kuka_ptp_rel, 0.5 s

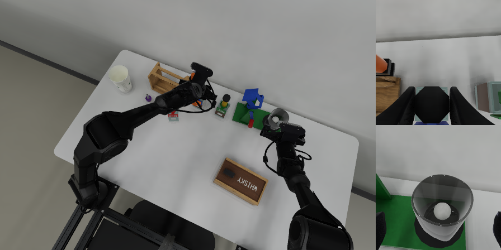R joints 7 115 -59 -8 -20 5, 508 -232 108, 84 16 -52, 18 -98 0, 99. L joints -28 120 -97 27 38 -40, 512 103 148, 61 -3 -79, -6 -100 -1, 28. Camera 109 -19 869, 31 14 -94, 42 -91 0

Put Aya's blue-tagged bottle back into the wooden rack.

R: GRIP(99.8)
L: PTP_REL {A1 1.93, A2 -1.61, A3 2.64, A4 -1.30, A5 -1.69, A6 1.89}
L: GRIP(0.0)
